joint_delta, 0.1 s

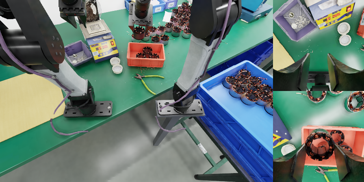R joints 29 96 81 -44 16 28, 362 -31 157, 56 1 -83, -4 -100 -3, 55. L joints 4 75 82 -69 2 3, 269 215 242, 47 1 -88, 1 -100 0, 35. Camera -253 17 544, 54 -4 -84, -4 -100 2

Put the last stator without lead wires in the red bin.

R522510475499536536460 L500500500500500500501
